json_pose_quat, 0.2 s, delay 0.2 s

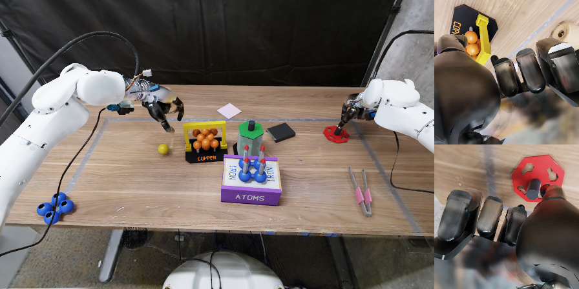R 670 -430 61, 0 1 -100, -84 55 1, 38, tips -24 -136 242, -22 -187 242, -3 -138 146, 20 -138 142, 36 -148 131. L 563 167 155, -7 -17 -98, 97 -23 -3, 47, tips -33 139 231, -33 194 232, -6 148 137, 11 154 131, 27 162 117. Camera 30 23 631, 68 1 -73, 1 -100 -1
{"right": {"position": [0.670, -0.430, 0.061], "rotation": [0.001, 0.477, -0.879, -0.003], "gripper": 0.038, "thumb": [-0.024, -0.136, 0.242], "index": [-0.022, -0.187, 0.242], "middle": [-0.003, -0.138, 0.146], "ring": [0.020, -0.138, 0.142], "little": [0.036, -0.148, 0.131]}, "left": {"position": [0.563, 0.167, 0.155], "rotation": [0.047, 0.781, 0.618, -0.081], "gripper": 0.047, "thumb": [-0.033, 0.139, 0.231], "index": [-0.033, 0.194, 0.232], "middle": [-0.006, 0.148, 0.137], "ring": [0.011, 0.154, 0.131], "little": [0.027, 0.162, 0.117]}}

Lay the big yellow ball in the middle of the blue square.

{"right": {"rotation": [0.001, 0.476, -0.879, -0.004], "gripper": 0.041, "thumb": [-0.024, -0.137, 0.241], "index": [-0.022, -0.186, 0.242]}, "left": {"position": [0.571, 0.209, 0.122], "rotation": [0.031, 0.744, 0.666, -0.048], "gripper": 0.050, "thumb": [-0.033, 0.140, 0.231], "ring": [0.011, 0.154, 0.130]}}
